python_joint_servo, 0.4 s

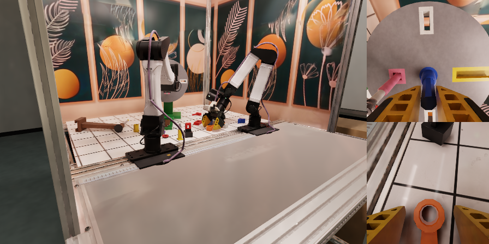R joints 38 77 20 -9 -41 -55, 116 -84 20, -15 70 -70, 98 20 0, 59. L joints -46 91 43 48 -28 -88, 374 33 246, 95 -30 0, -1 -4 100, 16. Camera -667 608 328, 80 -54 -26, -55 -83 0
right.servo_j([0.669, 1.341, 0.345, -0.152, -0.716, -0.968])
right.gripper.move(0.059)
left.servo_j([-0.798, 1.588, 0.752, 0.833, -0.488, -1.540])
left.gripper.move(0.016)

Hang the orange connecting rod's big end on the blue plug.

right.servo_j([0.675, 1.339, 0.341, -0.145, -0.699, -0.961])
right.gripper.move(0.061)
left.gripper.move(0.013)
